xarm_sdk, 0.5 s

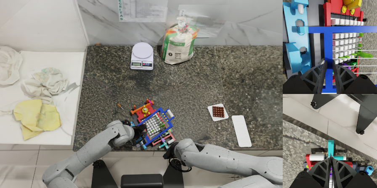R 286 -171 75, 29 15 -94, -49 87 -1, 2. L 380 -26 65, 25 -50 -83, 39 -73 56, 14. Camera 8 12 1236, 47 -2 -88, -2 -100 2
right.set_servo_cartesian([286.4, -171.3, 75.5, -179.4, 19.1, -150.7])
right.set_gripper_position(18)
left.set_servo_cartesian([379.6, -26.4, 65.1, 145.9, 0.8, 27.4])
left.set_gripper_position(145)

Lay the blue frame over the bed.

right.set_servo_cartesian([286.3, -171.3, 75.4, -179.4, 19.2, -150.7])
right.set_gripper_position(11)
left.set_servo_cartesian([399.3, -15.2, 66.4, 145.8, 0.3, 28.1])
left.set_gripper_position(0)
